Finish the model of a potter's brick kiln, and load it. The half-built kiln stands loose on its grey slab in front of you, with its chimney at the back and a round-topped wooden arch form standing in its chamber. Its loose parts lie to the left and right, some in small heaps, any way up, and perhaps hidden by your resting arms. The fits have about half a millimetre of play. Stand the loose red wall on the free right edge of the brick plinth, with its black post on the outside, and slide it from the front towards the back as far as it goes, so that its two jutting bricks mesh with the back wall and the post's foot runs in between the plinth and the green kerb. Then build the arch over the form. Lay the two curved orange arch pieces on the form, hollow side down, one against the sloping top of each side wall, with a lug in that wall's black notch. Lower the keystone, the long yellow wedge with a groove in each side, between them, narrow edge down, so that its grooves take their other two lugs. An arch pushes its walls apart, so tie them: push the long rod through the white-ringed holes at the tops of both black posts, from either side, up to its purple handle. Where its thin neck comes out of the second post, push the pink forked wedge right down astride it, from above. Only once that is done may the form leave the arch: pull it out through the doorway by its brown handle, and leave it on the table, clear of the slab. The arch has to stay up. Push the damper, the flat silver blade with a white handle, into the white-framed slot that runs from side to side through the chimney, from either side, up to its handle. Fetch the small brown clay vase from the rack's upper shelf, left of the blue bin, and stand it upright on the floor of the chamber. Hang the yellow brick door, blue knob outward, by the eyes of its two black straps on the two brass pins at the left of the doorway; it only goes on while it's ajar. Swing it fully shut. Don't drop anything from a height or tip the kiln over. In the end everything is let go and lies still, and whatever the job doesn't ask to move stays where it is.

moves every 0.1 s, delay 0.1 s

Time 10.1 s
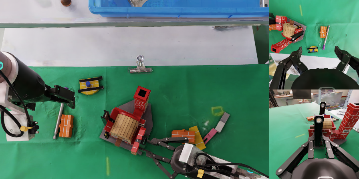C571 R508707277413534537539501592022e612638200 L455680295515599500401515500098e417580251

R497496502
R497496502
R497496502
R498497501
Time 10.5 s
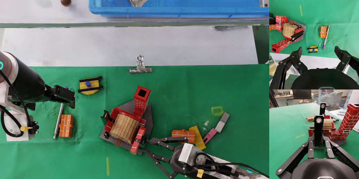C571 R508707277413534536539500592022e612638200 L455680295515599500401515500098e417580251

R499498501
hold
hold
hold
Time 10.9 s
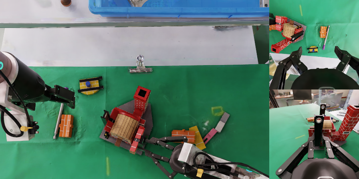C571 R507706277413533536539500592022e612638201 L455680295515599500401515500098e417580251

hold
R498503500
R495506500
R496504500
R498503500
R500502500
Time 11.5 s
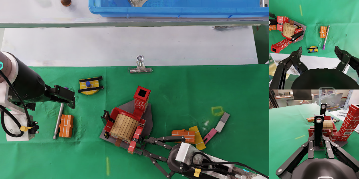C571 R506707278413533536539500592022e611639201 L455680295515599500401515500098e417580251

R499502500
R499502501
R499503502
R500502503
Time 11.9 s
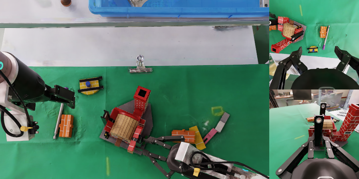C571 R506708279413533537539500592022e610640201 L455680295515599500401515500098e417580251

R500501503
R501500505
R502500506
R501500504
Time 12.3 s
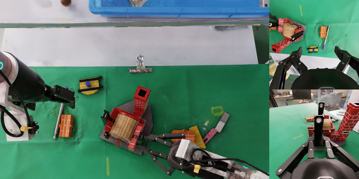C571 R506708281413533537539500592022e609640203 L455680295515599500401515500098e417580251

R501500504
R501500505
R501500504
hold
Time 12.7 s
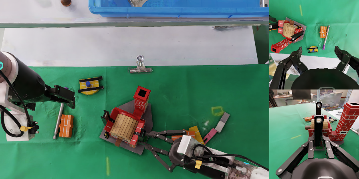C571 R507708283413533537539500592022e609640205 L455680295515599500401515500098e417580251

hold
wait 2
R500500501
R501500502
R501500504
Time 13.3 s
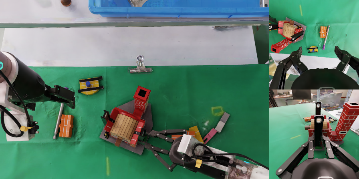C571 R507708283413533536539500592022e609640205 L455680295515599500401515500098e417580251

R502500505
R501500504
R501500503
hold
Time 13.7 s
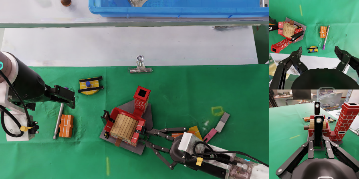C571 R508708284413533536539500592022e608640206 L455680295515599500401515500098e417580251

hold
R501500503
R501500504
R501500503
R501500502
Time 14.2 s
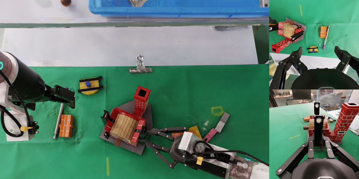C571 R508708284413533536538500592022e608640207 L455680295515599500401515500098e417580251

R501500502
R501500502
R501500502
R501500502
R501500502
R501500502
R501500502
R501500502
R501500502
R501500502
R501500502
R501500502500501499518
R501500502500501499518
R502501501500500499514
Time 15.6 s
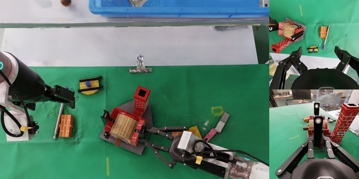C571 R508708285413534537539500592035e608640207 L455680295515599500401515500098e417580251

R501501498
R500501498
R500501497
R500502498
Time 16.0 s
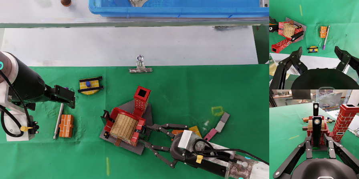C571 R508708285413534537539500592038e608639207 L455680295515599500401515500098e417580251

R501502499
hold
hold
hold
R506497497500500500531
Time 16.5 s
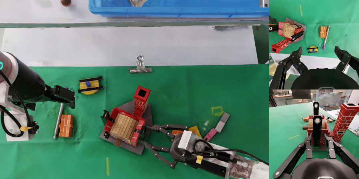C571 R508708285413534536539500592038e609639206 L455680295515599500401515500098e417580251

R513495494500501500531
R524492492500500499521
R532491490500499497505
R538497497499494486500
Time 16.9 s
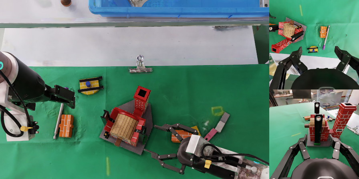C571 R514706281413535536538500592068e613635205 L455680295515599500401515500098e417580251

R540503503498488476500
R544502517502487470500
R543500523504488470500
R540499521504488470500
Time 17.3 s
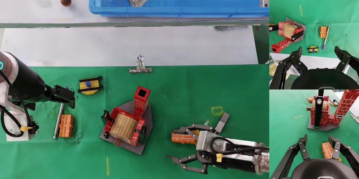C571 R531711278428567518521497598068e620616216 L455680295515599500401515500098e417580251

R538499521504488470500
R528496519505489476500
R519496516505490481500
R509497508503494490500
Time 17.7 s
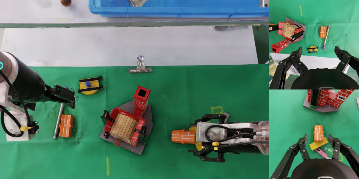C571 R544713283454588512507490599068e618603227 L455680295515599500401515500098e417580251

R500496505502497497500
R498498502
hold
R498499500
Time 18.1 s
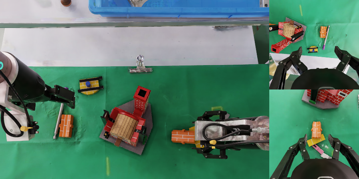C571 R545712284456589513504488599068e617600229 L455680295515599500401515500098e417580251

hold
hold
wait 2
R495509502500499501500
R492516503
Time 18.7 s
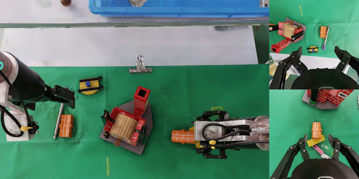C571 R544713284456589513504488599068e617600229 L455680295515599500401515500098e417580251

R492514500
R492511499
R494511501
R496509500
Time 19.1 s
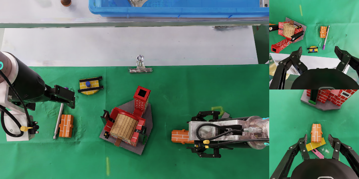C571 R541718285455589512503488599068e615604231 L455680295515599500401515500098e417580251

R497508499
R497509500
R497509500
R498506499
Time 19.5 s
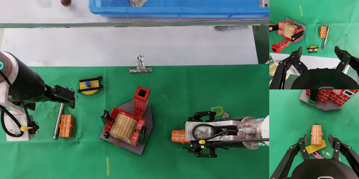C571 R540721286455589512503488599068e613606232 L455680295515599500401515500098e417580251

R498505500
R498506500
R497508500
R497508500
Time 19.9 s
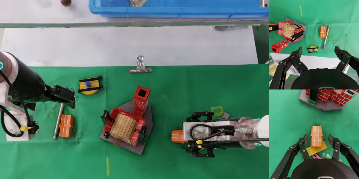C571 R539723286455589512503488599068e612607233 L455680295515599500401515500098e417580251

R499505499
R500502499
hold
hold
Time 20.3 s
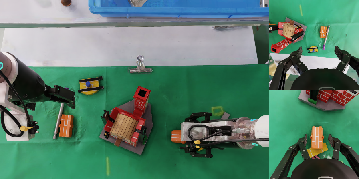C571 R538724286455589512503488599068e611608233 L455680295515599500401515500098e417580251

R501501500500500501463
R501501500500500501463
R501500499499501500473
R500500499500500500488
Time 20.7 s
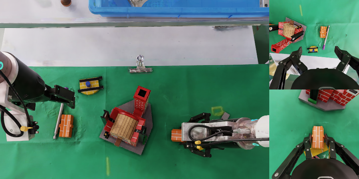C571 R538724286455588512504488599043e612608233 L455680295515599500401515500098e417580251

R500500500501499500488
R500500500500500500488
hold
hold
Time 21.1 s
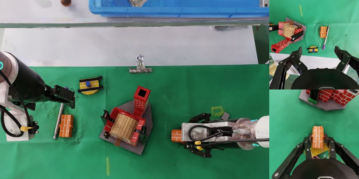C571 R538724286455588512503488599043e612608233 L455680295515599500401515500098e417580251

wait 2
R500493500 L500500500500500500494
R500487500 L500500500500500500494
R495473501505489501490
R491463500509479502490 Le502489499
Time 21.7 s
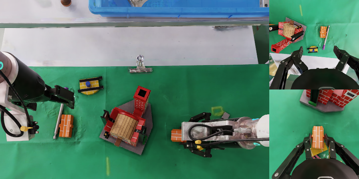C571 R538720285454588511500487599043e612606233 L455680295515599500401515500093e416579251

R483458500513471504490 L506495497499496495500e491488493
R479460499516465505490 L512490495499493489500
R478462497518464506490 L517486491499489481500
R476462496520464507490 L522483489498487476500
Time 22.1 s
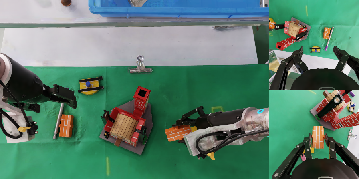C571 R530703284445583506452462579043e612603234 L460676293530595501405530491092e409579246

R476464496521464508490 L523481487497487474500e460513469
R477465496522465508490 L524481487496488474500e465515468
R476467496523466508490 L523482487495488474500
R476469495524466508490 L523482488494489474500
